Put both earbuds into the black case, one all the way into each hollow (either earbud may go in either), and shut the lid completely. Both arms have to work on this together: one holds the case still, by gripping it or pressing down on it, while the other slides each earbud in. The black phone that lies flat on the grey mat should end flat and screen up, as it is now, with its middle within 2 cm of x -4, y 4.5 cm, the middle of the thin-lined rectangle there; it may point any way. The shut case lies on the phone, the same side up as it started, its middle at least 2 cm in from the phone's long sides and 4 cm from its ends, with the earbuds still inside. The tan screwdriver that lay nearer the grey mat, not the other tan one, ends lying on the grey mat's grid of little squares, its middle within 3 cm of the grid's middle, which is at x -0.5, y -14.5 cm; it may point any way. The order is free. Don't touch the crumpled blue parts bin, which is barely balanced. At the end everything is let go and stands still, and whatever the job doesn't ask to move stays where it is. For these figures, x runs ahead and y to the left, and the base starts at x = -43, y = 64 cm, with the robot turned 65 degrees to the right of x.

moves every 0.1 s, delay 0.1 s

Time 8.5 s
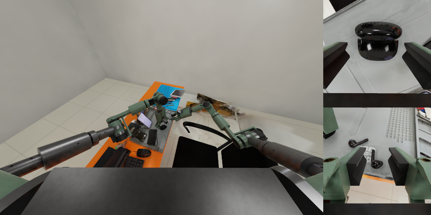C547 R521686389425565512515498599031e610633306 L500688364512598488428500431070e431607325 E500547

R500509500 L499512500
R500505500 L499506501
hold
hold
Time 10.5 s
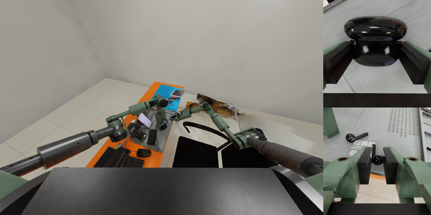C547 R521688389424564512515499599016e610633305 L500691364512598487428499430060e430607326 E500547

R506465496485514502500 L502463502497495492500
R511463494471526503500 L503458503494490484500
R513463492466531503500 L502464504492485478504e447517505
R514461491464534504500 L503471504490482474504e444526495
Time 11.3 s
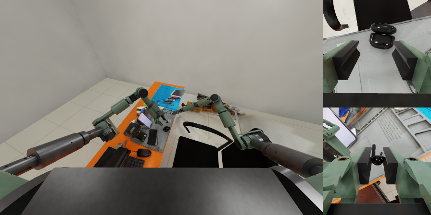C547 R527664385427567514560554559016e613633304 L503669365550584482449511414046e408615327 E500547

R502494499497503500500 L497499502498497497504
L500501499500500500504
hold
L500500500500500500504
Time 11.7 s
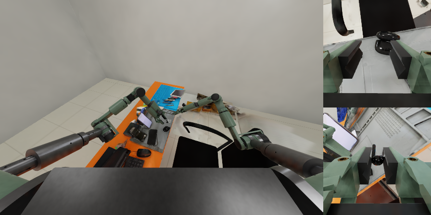C547 R527662384427567514563558551016e613633304 L503667366555582482453512413038e406616326 E500547

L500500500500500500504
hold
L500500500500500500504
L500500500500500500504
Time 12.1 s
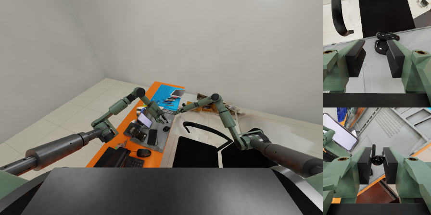C547 R527662384427567514563558551016e613633304 L503667366555582482453513413030e406617326 E500547

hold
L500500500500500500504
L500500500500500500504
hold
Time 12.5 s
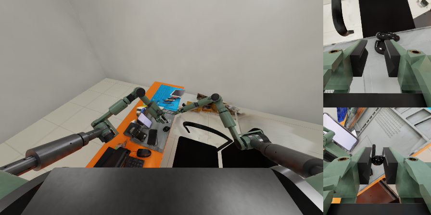C547 R527662384427567514563558551016e613633304 L503667366555582482453513413022e406617326 E500547

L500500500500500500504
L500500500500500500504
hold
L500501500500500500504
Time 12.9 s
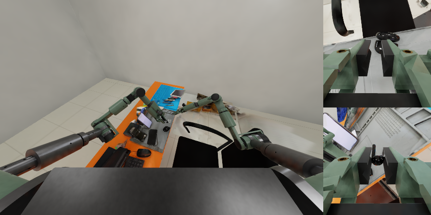C547 R527662384427567514563558551016e613633304 L503667366555582482453512413013e406617326 E500547

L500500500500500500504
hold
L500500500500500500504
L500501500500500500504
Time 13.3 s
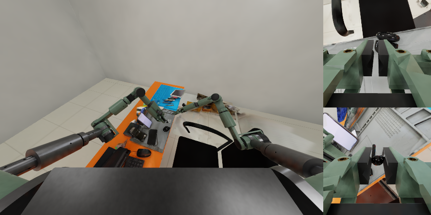C547 R527662384427567514563558551016e613633304 L503667366555582482453513413006e406617326 E500547

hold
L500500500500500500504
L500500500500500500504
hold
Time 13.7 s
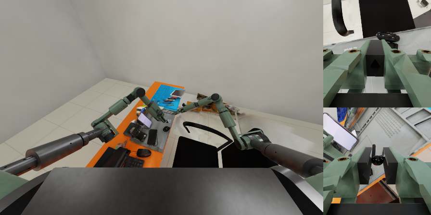C547 R527662384427567514563558551016e613633304 L503667366555582482453513413000e407616326 E500547

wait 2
L503503496503505509540
L506506491505509517540
L511504489508512522540
L510506488509513526540
L509512491507510519531
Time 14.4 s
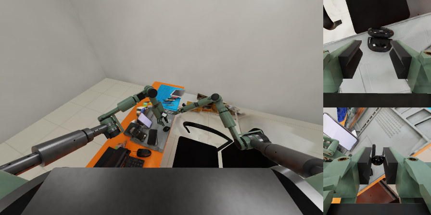C547 R527662384427567514563558551016e613633304 L505671362529594484439505421044e419608330 E500547

L506519495504507512521e528481500
L502519497502503506509e511489502
L502514500
L500508500
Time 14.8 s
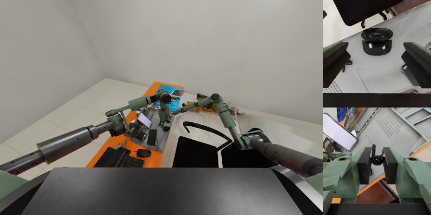C547 R527662384427567514563558551016e613633304 L507677360513598488432500426069e431600330 E500547

L500503500
hold
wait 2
L499512500500499500500
L499524500500497500500
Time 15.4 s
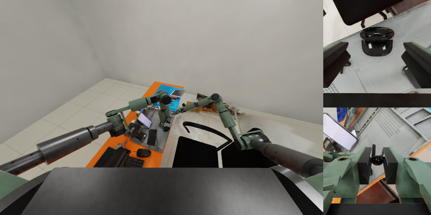C547 R527662384427567514563558551016e613633304 L507679360513598488433500426069e431601329 E500547

L499528498499497500500
L500527498499497500500
L500520499e499501500
L500513499e498497503
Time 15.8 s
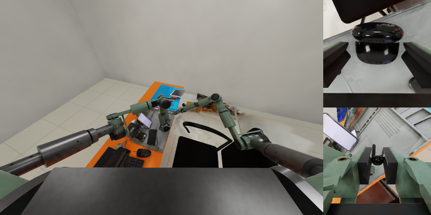C547 R527662384427567514563558551016e613633304 L507690359513598488436499423069e432604327 E500547

L499506501
hold
hold
hold
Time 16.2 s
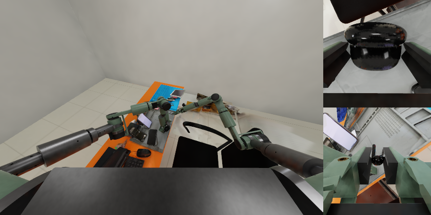C547 R527662384427567514563558551016e613633304 L507692359513598488436499423069e432603327 E500547

L500500500500500500494
L500500500500500500494
L500500500500500500494
L500500500500500500488
L500500500500500500488
